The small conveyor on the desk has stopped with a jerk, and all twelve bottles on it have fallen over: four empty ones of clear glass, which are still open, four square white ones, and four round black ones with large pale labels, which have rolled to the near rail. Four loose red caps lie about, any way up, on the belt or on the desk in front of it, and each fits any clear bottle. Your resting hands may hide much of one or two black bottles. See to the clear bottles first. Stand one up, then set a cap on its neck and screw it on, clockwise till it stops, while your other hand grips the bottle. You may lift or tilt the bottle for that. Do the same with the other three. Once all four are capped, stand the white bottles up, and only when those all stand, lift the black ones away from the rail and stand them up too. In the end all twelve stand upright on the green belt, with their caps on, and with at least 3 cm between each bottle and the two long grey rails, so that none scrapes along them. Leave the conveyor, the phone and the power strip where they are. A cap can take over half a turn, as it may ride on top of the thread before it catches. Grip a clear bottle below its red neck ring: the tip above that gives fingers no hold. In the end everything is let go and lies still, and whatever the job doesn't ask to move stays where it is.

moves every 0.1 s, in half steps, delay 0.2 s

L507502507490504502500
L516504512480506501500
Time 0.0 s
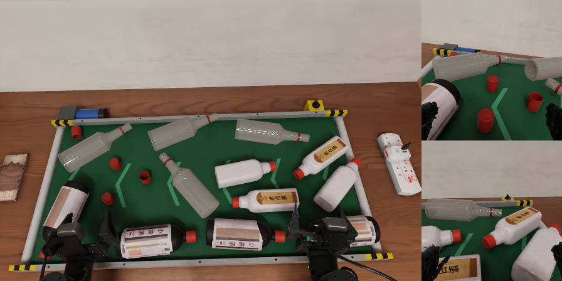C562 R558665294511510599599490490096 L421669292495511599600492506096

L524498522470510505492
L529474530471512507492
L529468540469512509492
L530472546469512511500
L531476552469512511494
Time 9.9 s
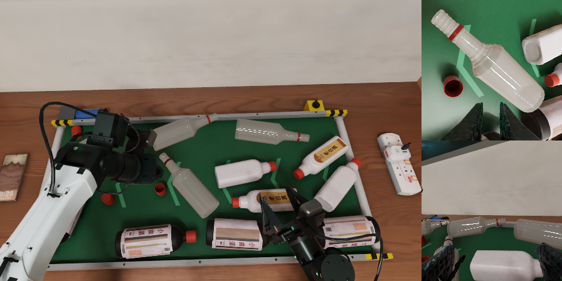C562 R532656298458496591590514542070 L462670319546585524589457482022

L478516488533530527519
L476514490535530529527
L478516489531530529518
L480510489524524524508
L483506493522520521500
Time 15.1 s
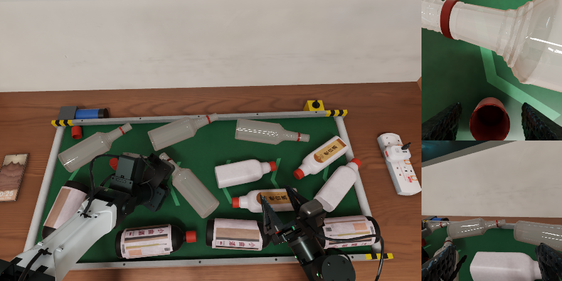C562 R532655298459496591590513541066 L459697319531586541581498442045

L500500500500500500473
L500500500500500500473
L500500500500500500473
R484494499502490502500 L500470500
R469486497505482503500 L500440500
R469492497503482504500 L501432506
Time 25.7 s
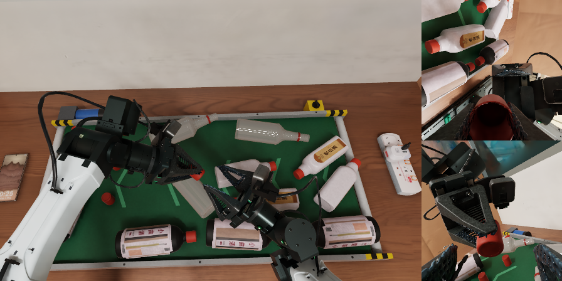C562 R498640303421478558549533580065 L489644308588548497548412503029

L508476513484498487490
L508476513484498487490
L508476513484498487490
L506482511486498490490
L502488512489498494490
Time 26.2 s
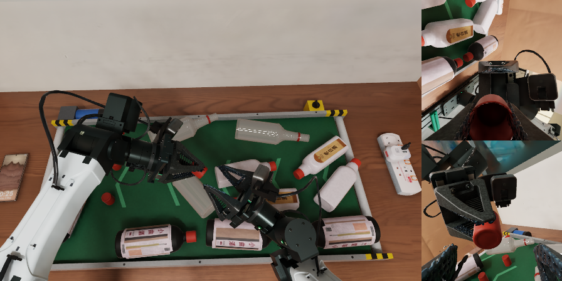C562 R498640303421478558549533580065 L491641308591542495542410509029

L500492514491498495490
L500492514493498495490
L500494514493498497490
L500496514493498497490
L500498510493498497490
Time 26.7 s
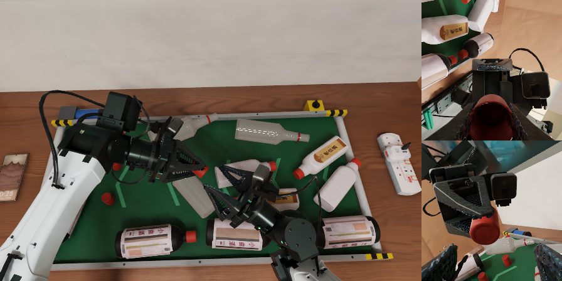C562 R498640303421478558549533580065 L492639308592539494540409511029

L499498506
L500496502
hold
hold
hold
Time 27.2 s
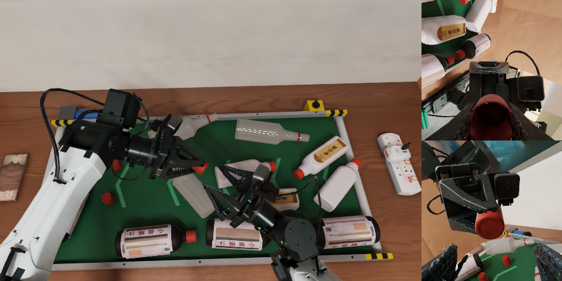C562 R498640303421478558549533580065 L492639309592538493538409514029

hold
R490488504
R483478507498498500500
R476476512
R475476510
R478482512
R484498513
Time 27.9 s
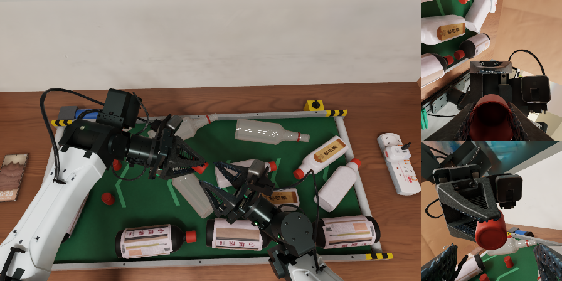C562 R496637304420478557548534581065 L492639309592538493538409515029

R486502512
R486502512
R486498512
R484500513
R486500511
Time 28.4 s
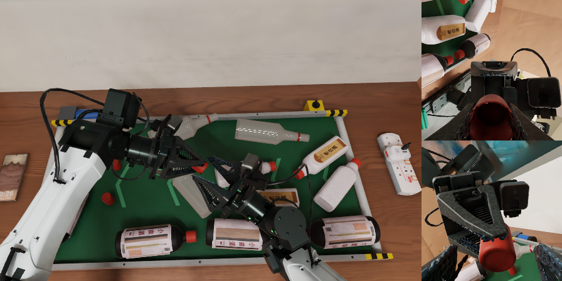C562 R493635306420478556547534581065 L492639309592538493538409515029

R489502508
R495504505
R496504503
R496504501
R496504501
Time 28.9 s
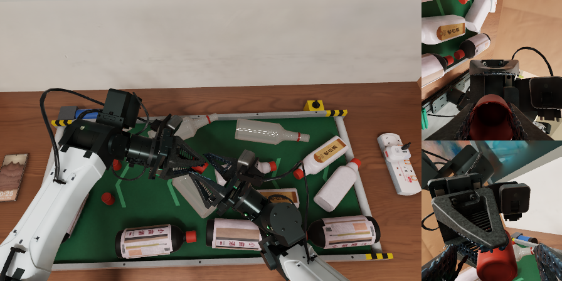C562 R491634308421477556547535581065 L492639309592538493538409515029

hold
hold
hold
hold
R500498500500500500460
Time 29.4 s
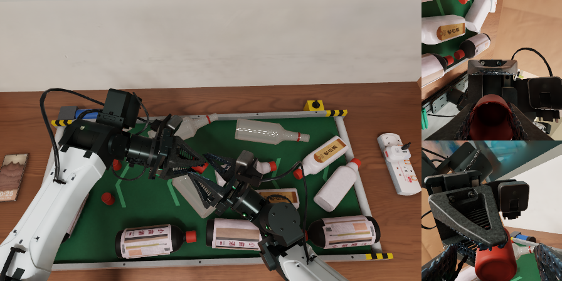C562 R491635308421478557549535580065 L492639309592538493538409515029

R500498500500500500460
R500498498500500500460
R500498500500500500471
R500498500500500500472
R500498500500500500472
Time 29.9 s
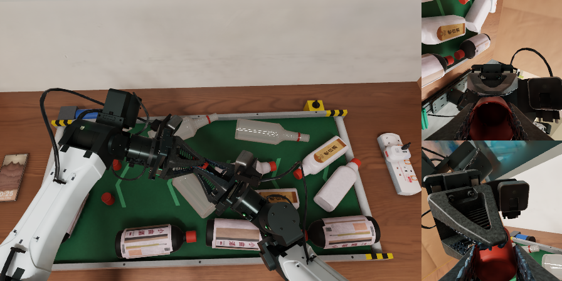C562 R490635308421479557549534580029 L492639309592538493538409515029

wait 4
L500500500500500500524
L500500500500500500524
L500500500502500500520
R502496498
R502496498
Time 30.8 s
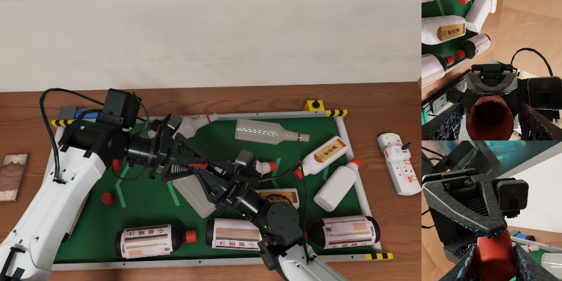C562 R490636308421479558549535580029 L492639309592538493538409515051

R502496498
L478492502
L456482503
L431474514509500503500
L422474521517504503500
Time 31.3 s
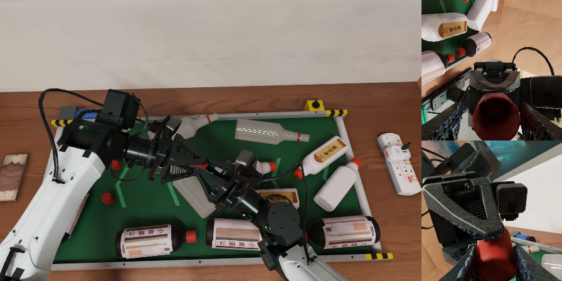C562 R490635308421479558549535580029 L490639308592539493539410518051

L439482522522506500500
L444514530536512510500
L444540530540514524500
L457538521532512521500
R502502500505500491490 L457548521529512528500
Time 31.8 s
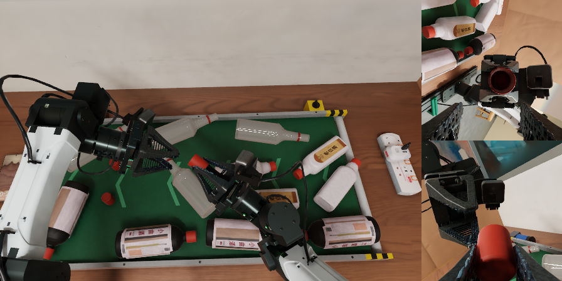C562 R490635308421479558549534580029 L476635311590543494543411514051

R504504501509500480490 L453554522528514534500
R506500499515498469490 L442564528529516540500
R506492497522496462490 L434568531530520544500
R507488493528494459490 L432568532528522546500
R507488491531492456490 L430566530528524548500
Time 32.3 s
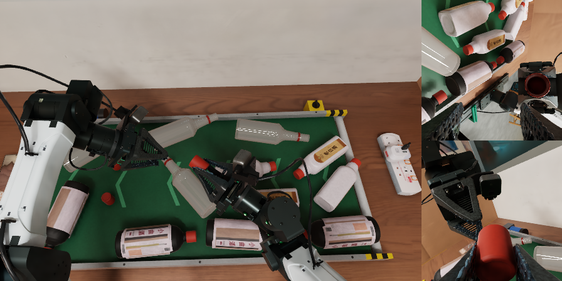C562 R491637308420488558553529579029 L468644316581559497559419495051

R509490490533492454490 L426564531526524548500
R509490490535490454490 L422560531526526548500
R511488490535490454490 L418558534524526547510
R513490492535490456490 L417556538522528549510
R515490491535490456490 L416552542522528549512
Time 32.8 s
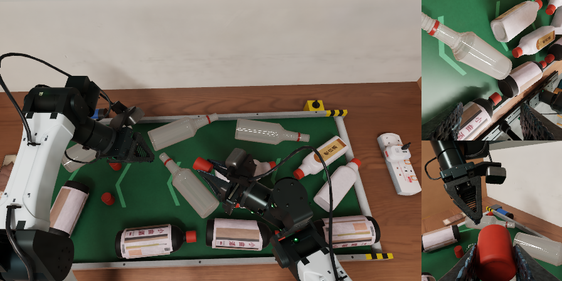C562 R493638307417507555556504583029 L456654322562579497575440474054

R515490493533490456490 L416550542522528549508
R517488495533488454490 L412546543520528549511
R520486497535488456490 L410544545518528550508
R522486496535488456490 L409542550516530550511
R522488496533488456490 L407540548514530550508
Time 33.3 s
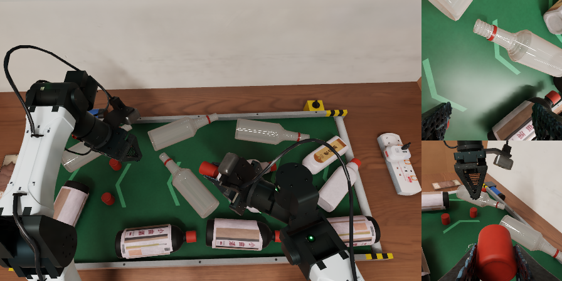C562 R496639305420527553548477585029 L443663330538592501582467454073

R524488498533488454490 L405534550514530550511
R529488503533490454490 L405530552513530551508
R531488505533492454490 L406528554513530551509
R534492507531492454490 L406528554511530551506
R524494510523494468490 L427518535505522540500
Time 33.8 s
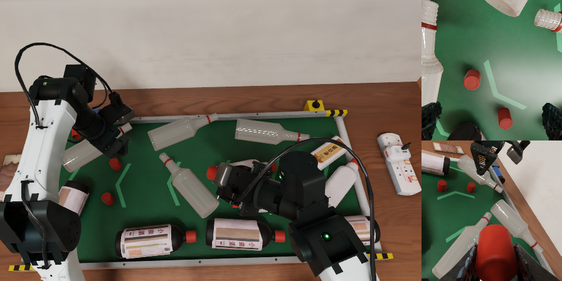C562 R500638302425543551531454583029 L429669340513599508577495437090

R526494512523496466490 L429514534505520540500
R532500507518496461490 L424512543507522541500
R536500506519494456490 L422514545507522541500
R534498509523490454490 L425516539503520540500
R534502511520490452490 L445512523499512529500
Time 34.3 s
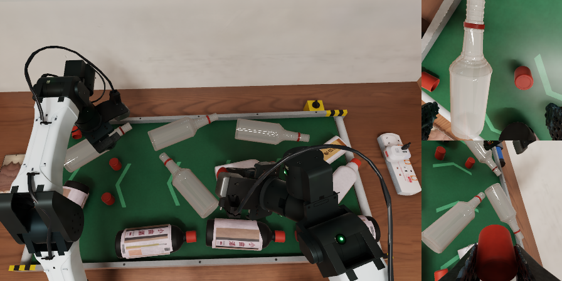C562 R505637301435554554513438577029 L418672350492599515565517426094

R537504512520490450490 L463504510497506519500
R538502512518492450490 L474500504498502512500
R542502511518492450490 L480500501497500509500
R542500511518490448490 L482504499497500509500
R542500509516490449490 L484506499497500507500
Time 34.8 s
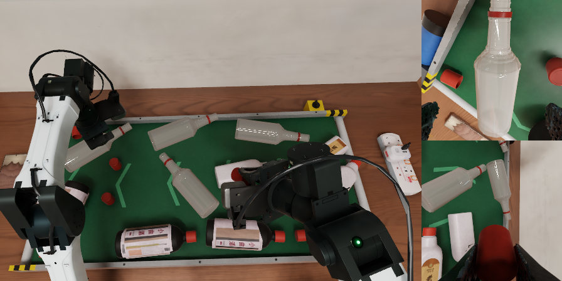C562 R513635300450565557488429569029 L412673354482597518557525422094

R526504512512492463490 L486506498
R522504511511492466490 L490506500
R521506507507492468490 L496504501
R521504505507492468490
R515506508504494475490 L502496500
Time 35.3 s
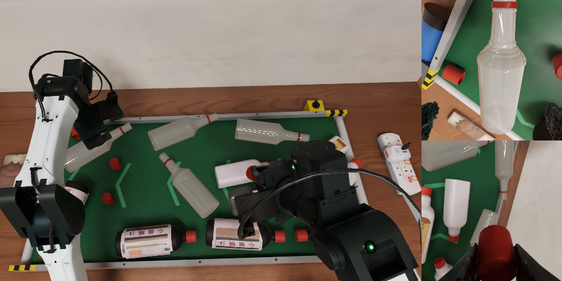C562 R520634300464570562467428561029 L410674354479596516557525422094

R513506506502496477490 L502496500
R513506506503496479490
R513506506502496477490
R515506504502494477490
R509504505501496482490
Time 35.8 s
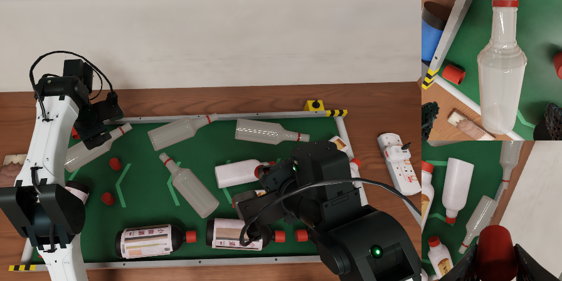C562 R524633299472571564455431557029 L410674354479596516556525422094

R505508505498496488490
R499508506497498492490
R497512507495498495490
R497512507
R497512505
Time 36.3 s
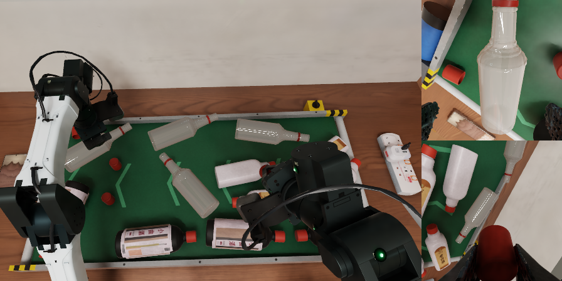C562 R526632299477572566448434554029 L410674354479596516556525422094

R497508505
R498504502
hold
hold
hold
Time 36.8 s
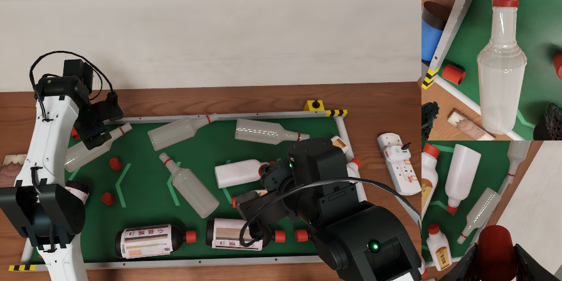C562 R526633300478573564447436555029 L410674354479596516556525421094

L495518497494500499500
L489536494488500498500
L483552493483500497500
L477568496479500495500
L477578498483500497500
L480578503489502498500
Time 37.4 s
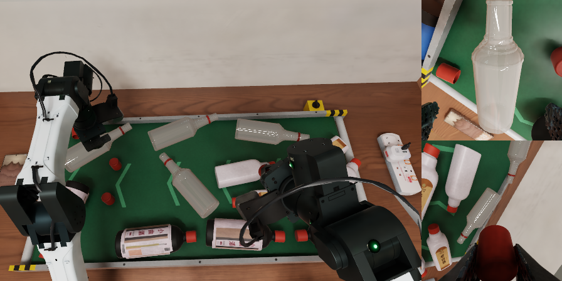C562 R526633300478574564447436555029 L409677352479597511557521420094

L490558502493502497500
L492562491489502498500
L491564495491500497500
L490566491491500495500
L490558491491500497500
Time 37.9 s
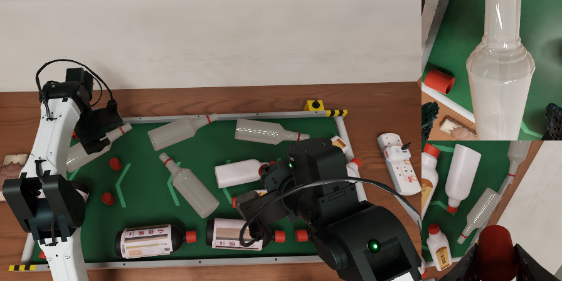C562 R526633300478574564447436555029 L406685354479597509556519419094

L492554489489500498500
L494550491491500497500
L494552491491500497500
L494556489489500498500
L492554489491500497500
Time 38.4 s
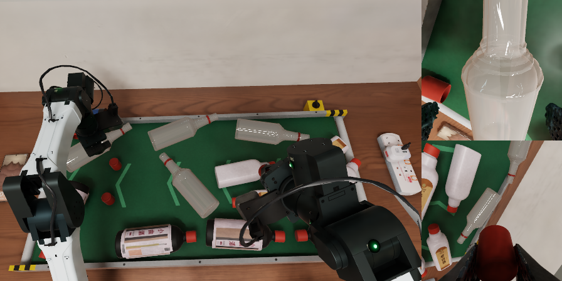C562 R526633300478574564447436555029 L405690354479597509556519419094

L492554491491498497500
L494548487489498496500
L496542488491498497500
L498540488491500497500
L498538488491500497500
